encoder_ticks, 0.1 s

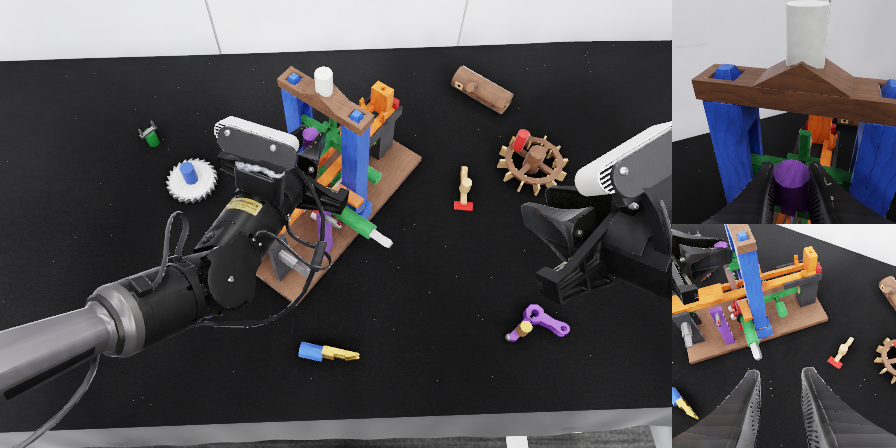R joints 28 49 -61 1 54 -1, 221 -178 299, 68 42 -61, 51 -86 -2, 21. L joints -47 92 -52 -48 -29 40, 382 25 188, 88 -40 -26, -42 -91 -1, 18. Camera 2 -3 704, 47 0 -88, -4 -100 -2
2363,2606,1349,2061,2662,2033,21,1510,3096,1455,1504,1713,2505,18

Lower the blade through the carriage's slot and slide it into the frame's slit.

2363,2606,1349,2061,2662,2033,22,1510,3111,1426,1478,1727,2531,0
